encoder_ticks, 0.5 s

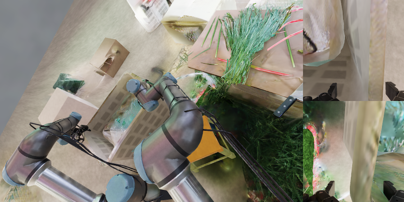R joints 136 -24 50 -138 -97 68, 576 435 326, 35 19 -92, 35 88 31, 87. L joints 155 -45 83 -136 -90 1, 191 1038 341, 6 12 -99, -90 44 0, 87. Camera 158 -208 1134, 31 61 -73, 24 -79 -56
3597,1774,2619,474,947,2827,87,3816,1537,2989,505,1021,2064,87

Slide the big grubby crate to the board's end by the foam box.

3588,1779,2609,480,948,2823,87,3810,1531,2996,503,1021,2062,87
